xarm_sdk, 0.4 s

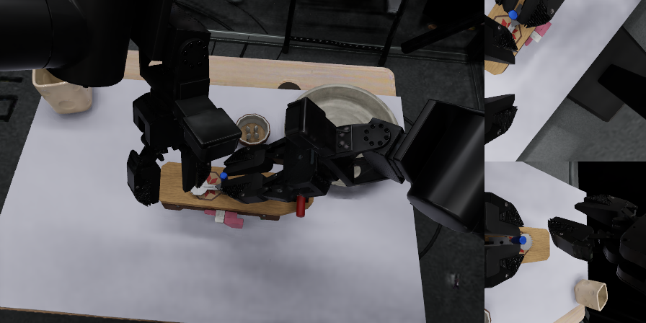R 388 58 173, 1 83 -55, 100 -3 -1, 11. L 345 142 208, -42 9 -90, -52 80 32, 43. Camera 155 21 759, 41 3 -91, 7 -100 0
right.set_servo_cartesian([387.6, 57.6, 172.9, -178.7, -56.5, 87.4])
right.set_gripper_position(118)
left.set_servo_cartesian([345.1, 141.8, 208.0, 160.6, -16.8, -141.3])
left.set_gripper_position(443)

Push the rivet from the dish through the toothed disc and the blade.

right.set_servo_cartesian([389.1, 57.8, 169.1, -178.8, -56.8, 87.1])
right.set_gripper_position(0)
left.set_servo_cartesian([344.4, 141.7, 207.4, 160.2, -17.3, -138.3])
left.set_gripper_position(449)
